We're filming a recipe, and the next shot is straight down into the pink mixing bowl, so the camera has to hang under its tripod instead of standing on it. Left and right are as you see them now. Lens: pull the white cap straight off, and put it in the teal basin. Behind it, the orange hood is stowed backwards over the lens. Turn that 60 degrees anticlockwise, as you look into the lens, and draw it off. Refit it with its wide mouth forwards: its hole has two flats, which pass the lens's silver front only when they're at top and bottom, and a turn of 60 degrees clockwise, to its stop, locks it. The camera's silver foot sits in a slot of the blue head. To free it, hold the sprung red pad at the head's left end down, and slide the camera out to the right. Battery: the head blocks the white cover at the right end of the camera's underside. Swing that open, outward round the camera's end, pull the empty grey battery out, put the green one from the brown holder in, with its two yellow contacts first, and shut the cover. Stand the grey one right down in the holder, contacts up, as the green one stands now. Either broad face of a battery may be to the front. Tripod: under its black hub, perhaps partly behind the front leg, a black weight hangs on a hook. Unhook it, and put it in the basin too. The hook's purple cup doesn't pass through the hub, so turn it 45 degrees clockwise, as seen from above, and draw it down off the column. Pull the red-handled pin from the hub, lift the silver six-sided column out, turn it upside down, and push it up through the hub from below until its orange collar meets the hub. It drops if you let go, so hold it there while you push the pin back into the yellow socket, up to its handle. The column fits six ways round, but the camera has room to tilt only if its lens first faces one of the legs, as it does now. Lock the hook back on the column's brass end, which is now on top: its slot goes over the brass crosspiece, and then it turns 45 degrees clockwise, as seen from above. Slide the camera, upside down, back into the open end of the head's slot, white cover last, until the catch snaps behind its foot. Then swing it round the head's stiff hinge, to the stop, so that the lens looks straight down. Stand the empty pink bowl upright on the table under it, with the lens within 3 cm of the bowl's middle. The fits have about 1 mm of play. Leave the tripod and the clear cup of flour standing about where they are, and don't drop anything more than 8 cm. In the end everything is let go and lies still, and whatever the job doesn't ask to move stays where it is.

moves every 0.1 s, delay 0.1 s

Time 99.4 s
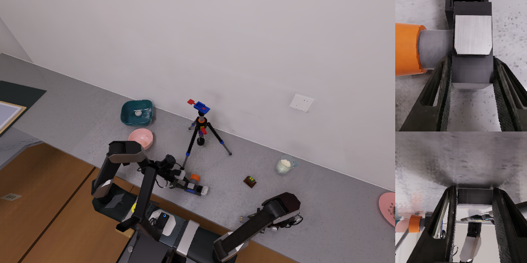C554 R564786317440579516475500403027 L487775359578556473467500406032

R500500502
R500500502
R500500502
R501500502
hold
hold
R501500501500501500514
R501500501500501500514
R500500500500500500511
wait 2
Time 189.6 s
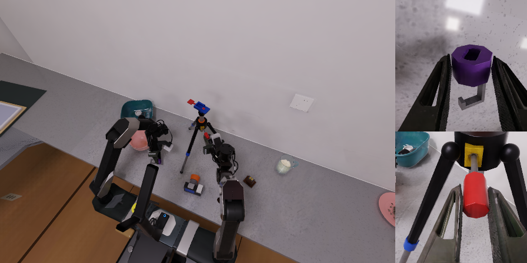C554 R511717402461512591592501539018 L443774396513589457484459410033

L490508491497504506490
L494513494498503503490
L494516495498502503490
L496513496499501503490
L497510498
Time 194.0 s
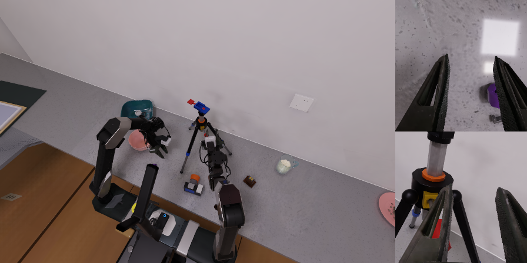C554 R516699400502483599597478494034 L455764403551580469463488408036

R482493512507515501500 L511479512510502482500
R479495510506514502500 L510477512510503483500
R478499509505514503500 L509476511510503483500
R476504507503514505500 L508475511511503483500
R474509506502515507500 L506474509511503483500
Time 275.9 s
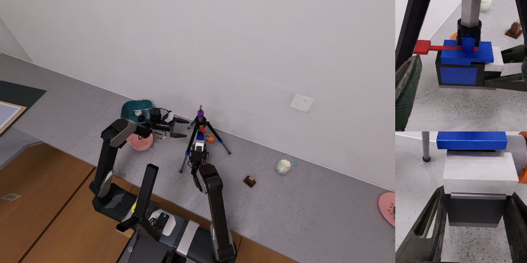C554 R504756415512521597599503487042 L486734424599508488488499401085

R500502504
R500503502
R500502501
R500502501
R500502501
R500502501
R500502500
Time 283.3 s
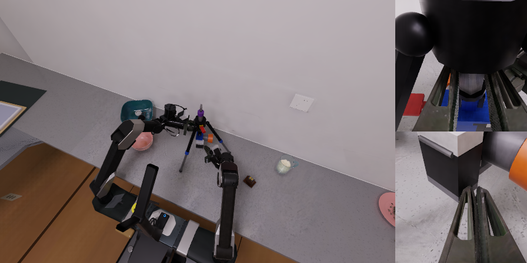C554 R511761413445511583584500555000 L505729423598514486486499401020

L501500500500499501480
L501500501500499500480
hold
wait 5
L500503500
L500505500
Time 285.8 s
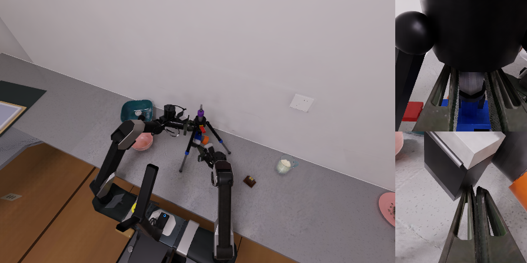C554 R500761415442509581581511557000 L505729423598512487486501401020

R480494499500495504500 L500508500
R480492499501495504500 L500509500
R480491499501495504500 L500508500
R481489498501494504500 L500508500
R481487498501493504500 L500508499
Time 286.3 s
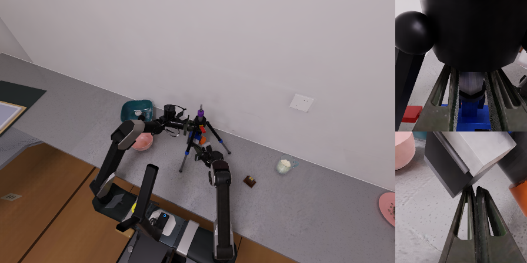C554 R494760416438507578578519560000 L505729423598512487486500401020

R483485499501493505500 L500508500
R483483499502493506500 L500508500
R485481499503493506500 L500508500
R486479499503493506500 L500508500
R489477499503494506500 L500508500
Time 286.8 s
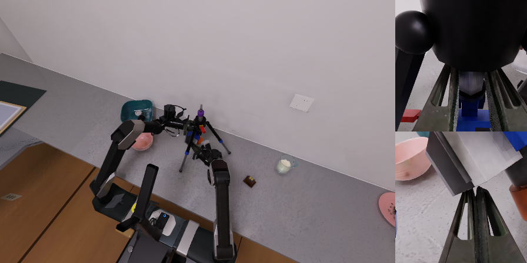C554 R490758416432503573571529564000 L505729423598512486486500401020

R491474500504494506500 L500508500
R492472500505494506500 L500508500
R493471501506494505500 L500508500
R495474501506496503500 L500508500
R497474501506498502500 L500508500
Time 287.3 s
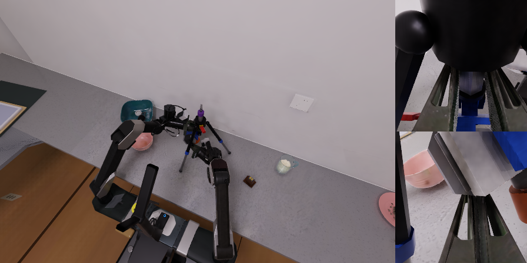C554 R488755416426500568563537569000 L505729423598512486486500401020

R498473501506498502500 L500508500
R497470501507498503500 L500508501
R497470500508498502500 L500508501
R497471500508499501500 L500508500
R497471501508500501500 L500508500
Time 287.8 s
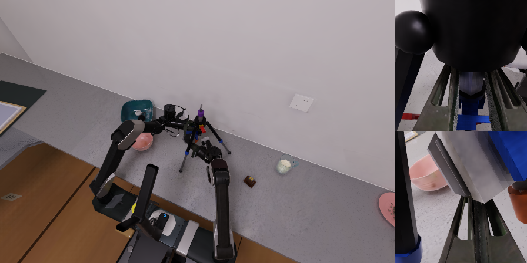C554 R487754416425499566560540569000 L505729423598512486486500401020

R497472501508500501500 L500508500
R498474500508499501500 L500508500
R499476500508500501500 L500508500
R499476500507500501500 L500508501
R499476500507500501500 L500508501
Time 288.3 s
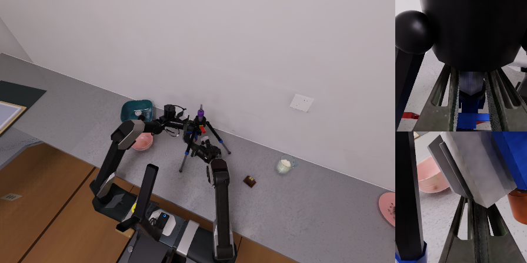C554 R486752416425499566560540569000 L505729423598512486486500401020

R500477500507500500500 L500508500
R501481501507500500500 L500508500
R502486501505500500500 L500508500
R502491501 L500508500
R502495502 L500508500
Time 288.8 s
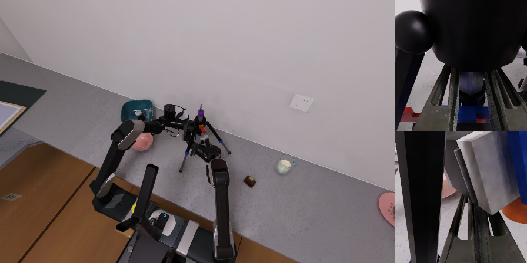C554 R485748416424495565559537572000 L505729423598512486486500401020

R502497502 L500508501
R503499502 L500508501
R503500501 L500508500
R502499501 L500508500
R502499501 L500508500
R502499501 L500507500
R502500501 L500508500
R502500501 L500508500
R502500501 L500508500
R502500501 L500507500
L500508500
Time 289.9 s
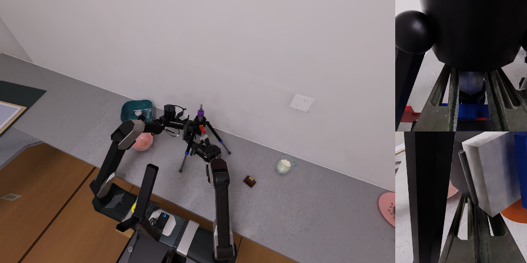C554 R485747416424495565559535573000 L505729423598512486486500401020

L500508500
R501505502 L500508500
R500510502 L500508500
R498517503 L500505500
R496524502498500499500 L500503500
R495528501496500499500 L500499499
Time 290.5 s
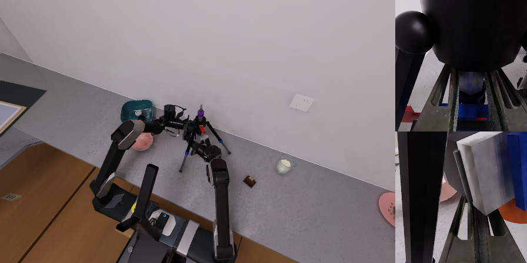C554 R486747417425492565560532573000 L505729423598512486486501401020

R492532499494498499500 L501496498
R492533497492497499500 L501495499
R492533495491497498500 L501494500
R498531489490497497500 L500494500
R502529483489496497500 L500494500
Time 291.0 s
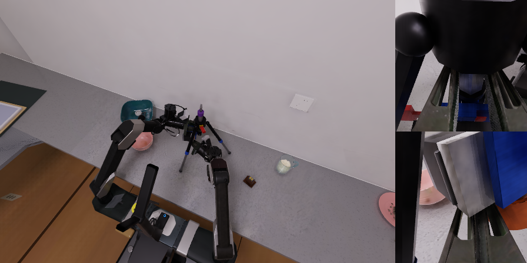C554 R488748419427490567563529572000 L505729423598514486486499401020

R510527477488497496500 L500494500501500499514
R515526474487498495500 L500494500501500499509
R517520477488504494500 L500493500501500499506
R518512481490508493500 L499484499503501496500
R515506481491510492500 L489485500503501496500
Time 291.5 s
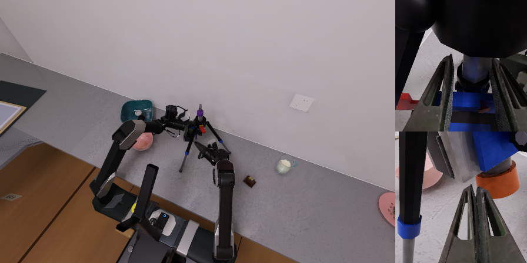C554 R500748411433500574572525565000 L505733423598517486487497401029

R515504481491512492500 L479490503503500497500
R515506477491512491500 L470497505502500499540
R515508475490512490500 L465499507501500500540
R516511471489512489500 L463496507501499499537
R515512469490511489500 L462492507501499499518
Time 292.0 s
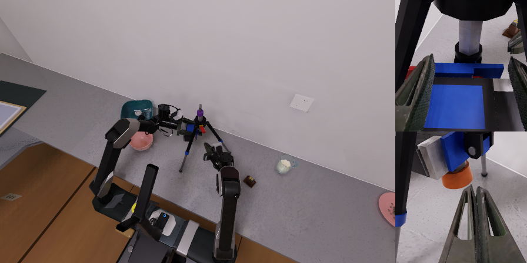C554 R512741405456510589590514542000 L494732424598515485485498401067

R514515466490509490500 L472492504501499499507
R511518466489507491500 L482493503
R505520473489504494500 L491496501
R499520475490500498540 L495497501
R497521476490498499540 L497496501
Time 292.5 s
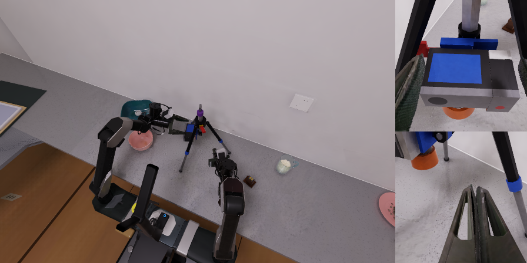C554 R522737394477517596597500524005 L485730425598515486487497401079

R497524477490498499540 L498495501
R495523480490497500540 L499495501
R494525483490497500540 L499496501
R494525485490497500529 L499496501
R492526487490497501513 L499496500
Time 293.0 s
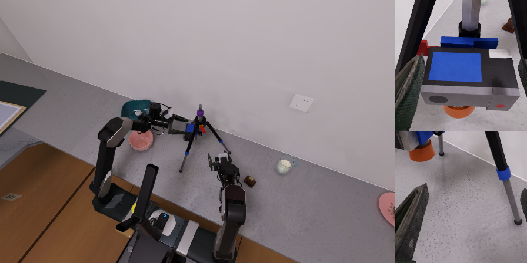C554 R525735387480518596598498521080 L485730425598515486487497401079

R492526487490496501500 L499497500
R491526486490496501500
R491526486490496501500
R490526489490496501500
R490527492490496502500
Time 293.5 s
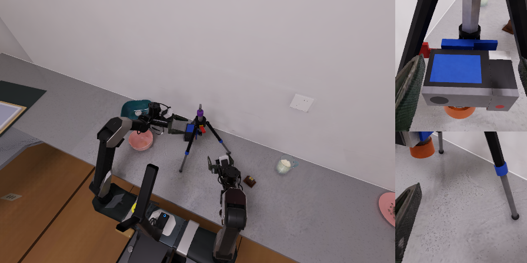C554 R525734384480518596598497521088 L484729426598514486486498401079

R490528493490496502500
R490528494490496501500
R490528494490496501500
R490528494490496502500
R492521496493497501500
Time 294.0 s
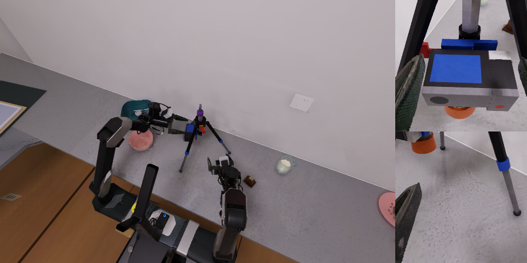C554 R525736383479521595598498522088 L484729426598514486486498401079

R495513498495498500500
R496507498
R498502499
hold
hold
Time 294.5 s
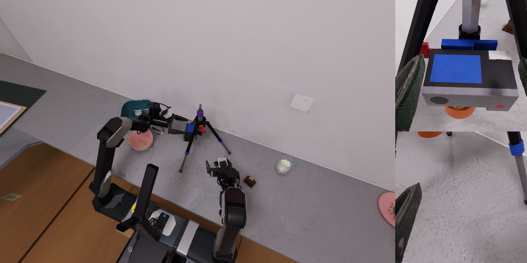C554 R523741382477526594597500524088 L484729426598514486486498401079

hold
L496503507496497503466
L491506514493493506466
L485509521490489508479
L481510523488487509500
L478511523487486509500
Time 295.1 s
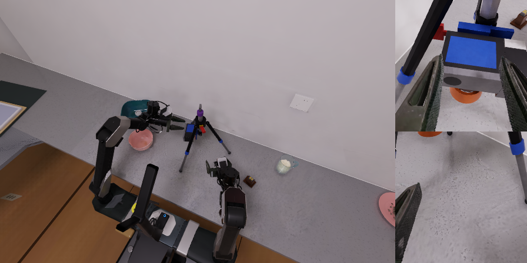C554 R523741382477527593597500524088 L480732431597522494497488401046

L477512521487486509500
L475512519487486509500
L474512518488487509500
L473511517488487509500
L472511516487486509500
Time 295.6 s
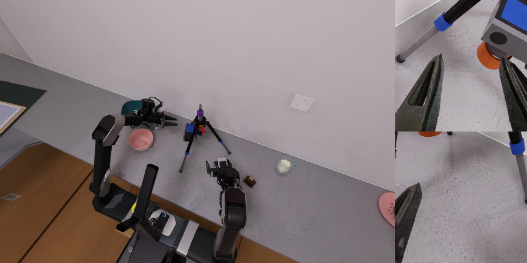C554 R523741382477527593597500524088 L469739441592538510524468408046

L470511513488486509500
L469511511488486509500
L468511509488485509500
L467510508488485509500
L466509505488486509500
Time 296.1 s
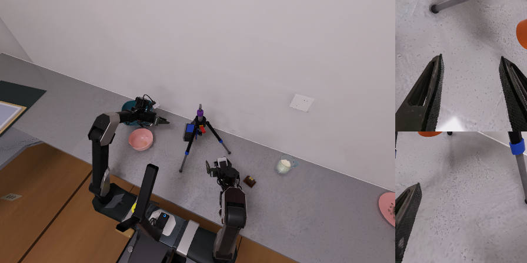C554 R523741382477527593597500524088 L454746447580556522551456426046

L466509504488486509500
L465509501488486509500
L465508499488486509500
L463507497488485509500
L464507496488485509500
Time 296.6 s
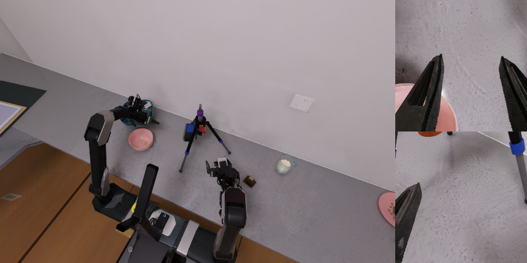C554 R523741382477527593597500524088 L435751448561575525576454454046

L463506493488486509500
L463505491488486509500
L463503488488485509500
L464502487489486509500
L478500491493492506500
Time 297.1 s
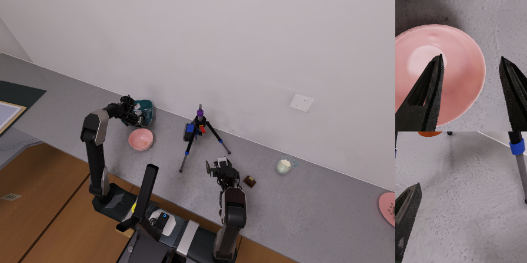C554 R523741382477527593597500524088 L419754444543587522590460481046

L478499490493491505500
L472500485490488507500
L477500489493491506500
L479498488493492506500
L473498482491489508500
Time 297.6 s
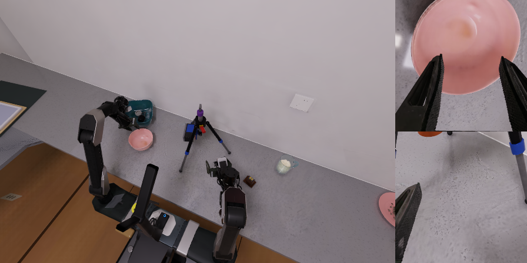C554 R523741382477527593597500524088 L406754438529595514595470503046

L478498486493492506500
L482499486494493505500
L481501485492492506500
L481501484493492506500
L490507490495495503500
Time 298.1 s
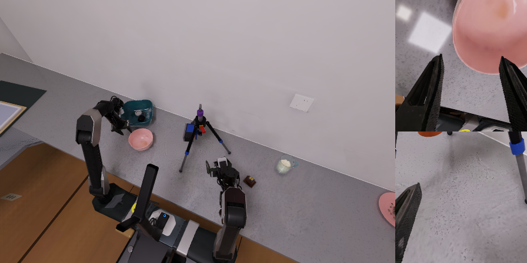C554 R523741382477527593597500524088 L396754432518598507596481518046

L497510495497498502500
L499512497
L500511498
L500511497
L500509498498499501500
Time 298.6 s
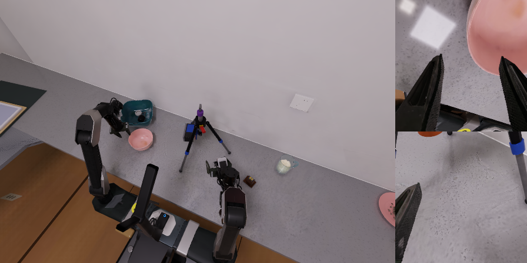C554 R523741382477527593597500524088 L394757430516599505596484522046

L500509498
L501509499
L501508499
L501505499
L501503499
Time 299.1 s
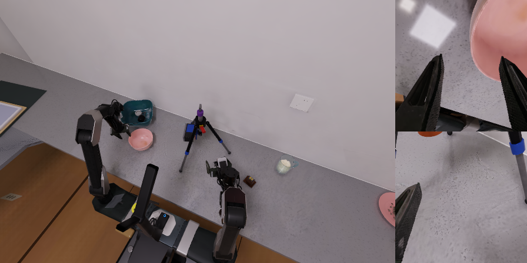C554 R523741382477527593597500524088 L394761429515599504596484523046

L501502499
L501502499
L501502499
hold
hold
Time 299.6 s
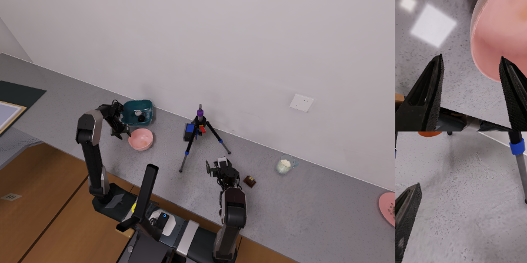C554 R523741382477527593597500524088 L394761429515599503596485523046

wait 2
L502509501
L503517502
L502514500
L502512499
L502512501
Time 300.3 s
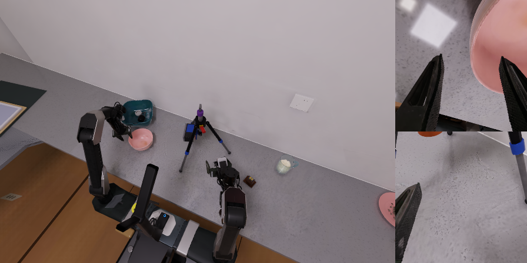C554 R523741382477527593597500524088 L395766430515599503596485523046

L502513500
L501509499
L500506499
L501506500
L501507500
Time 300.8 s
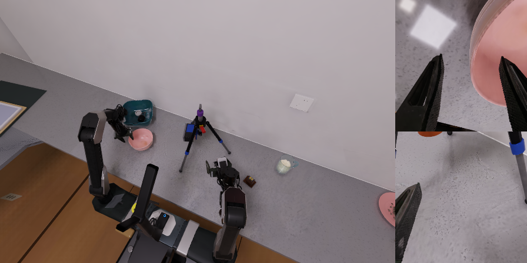C554 R523741382477527593597500524088 L396770430515599503596485523046

L501508500
L500505500
L501504500
L501504500
L501503500
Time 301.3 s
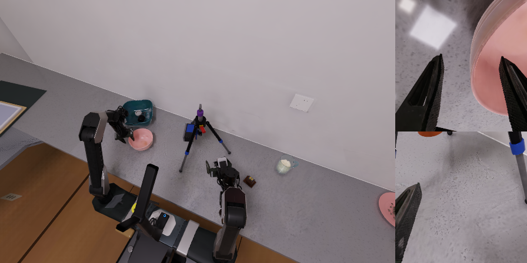C554 R523741382477527593597500524088 L396773430515599503596485523046

hold
L500500500500500500460
L500500500500500500460
L500500500500500500468
L500500500500500500488
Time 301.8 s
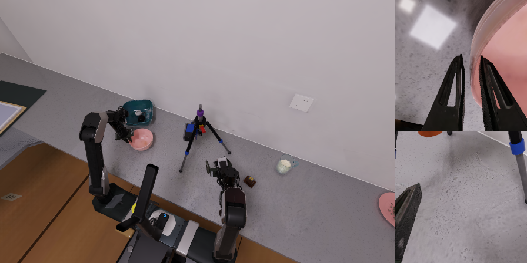C554 R523741382477527593597500524088 L397774430515599503596485523009

L500500500500500500494
L500500500500500500494
L500500500500500500494
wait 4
L501492501501501499494
L502485501
L514485506501503498494
L527486511502506497494
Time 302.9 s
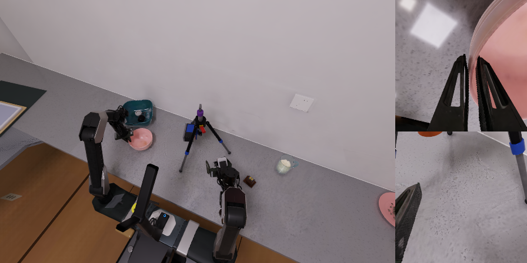C554 R523741382477527593597500524088 L397772430515599502596485523006

L537492511501509496494
L538499509500509496494
L539502508500509496494
L525500505501506498494
L526500503501506497494
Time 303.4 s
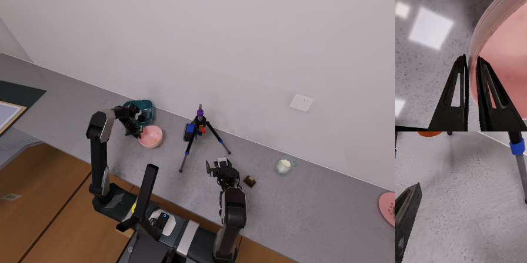C554 R523741382477527593597500524088 L414770434521598501598479508006

L532500503500507497494
L540500503500509496494
L527501501500506497494
L527501499500506497494
L532500498501507497494
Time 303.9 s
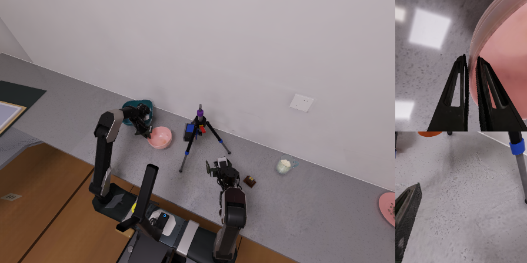C554 R523741382477527593597500524088 L427771434524597499597476499006

L540500497501508496494
L526501498500505497494
L525501498500503499494
L531500497500502499494
L531499497501503499494
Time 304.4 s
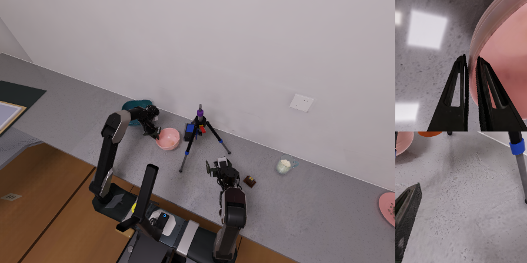C554 R523741382477527593597500524088 L443772433528596497596472491006

L531500497
L533500497
L527500498
L527500497
L528500498
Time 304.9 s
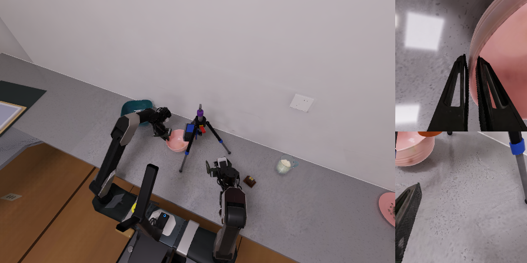C554 R523741382477527593597500524088 L455773431527596497596472490006

L526498499
L522499498
L518500499
L516500499
L512499499
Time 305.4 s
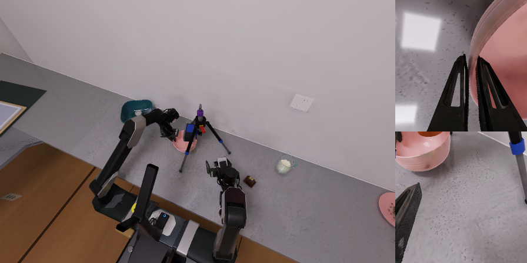C554 R523741382477527593597500524088 L466773430528596497596472490006

L509500499
L508500500
L508500500
L507500500
L504502500
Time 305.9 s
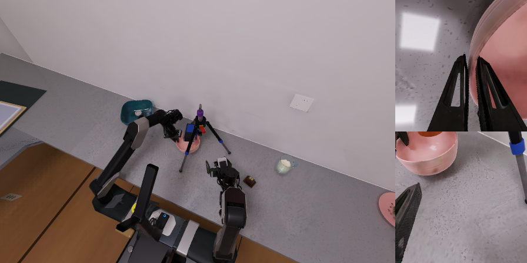C554 R523741382477527593597500524088 L470775430528596497595472489006

L502503500
L501503500
hold
hold
hold
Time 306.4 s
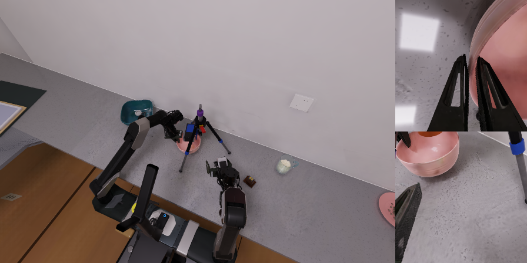C554 R523741382477527593597500524088 L471775430528596497595472489006

hold
hold
L500500500500500499516
L500500500500500499516
L499500500500500500512
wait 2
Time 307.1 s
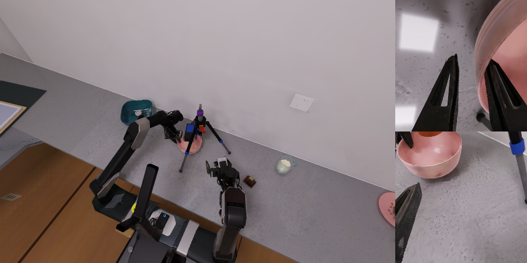C554 R523741382477527593597500524088 L471776430528596497595472489020

hold
hold
L497491501
L495483502
L491475503
L488472504
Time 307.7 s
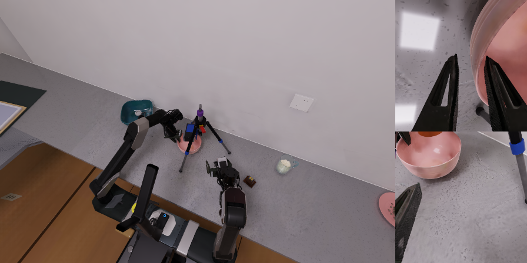C554 R523741382477527593597500524088 L469771429528596496595472489021

L477474505
L470477506
L475485504
L474490505500499499540
L469493504500500499540
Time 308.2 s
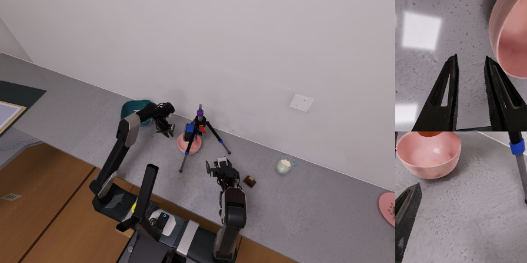C554 R523741382477527593597500524088 L459762431529596497595471489028

L464493504499499501535
L478492504500498500515
L483496502500499500505
L481498501
L480498502
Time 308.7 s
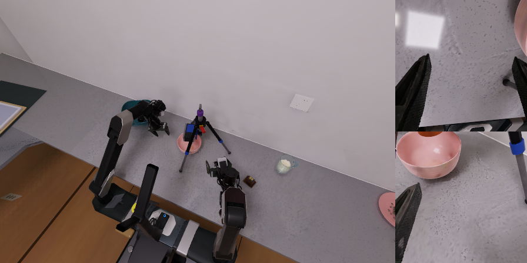C554 R523741382477527593597500524088 L447760432528596496595472488068

L483497503
L487498502
L489499502
L491498502
L494498501
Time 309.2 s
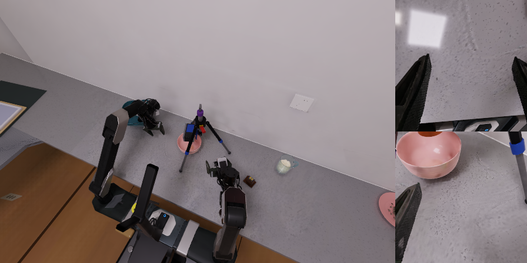C554 R523741382477527593597500524088 L442759433528596496595472489068

L494499501
L492499501
L491499502
L494498502
L498499501
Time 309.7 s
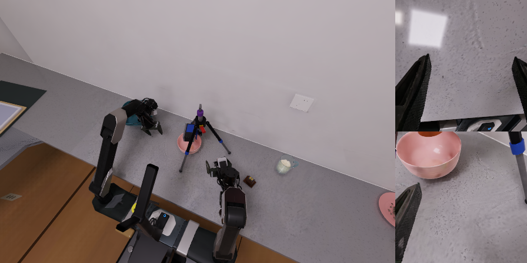C554 R523741382477527593597500524088 L439759433528596496595472489068

hold
hold
hold
hold
hold
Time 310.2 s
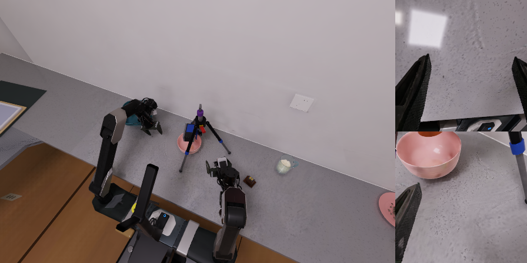C554 R523741382477527593597500524088 L438758433528596496595472489068

hold
hold
hold
hold
hold
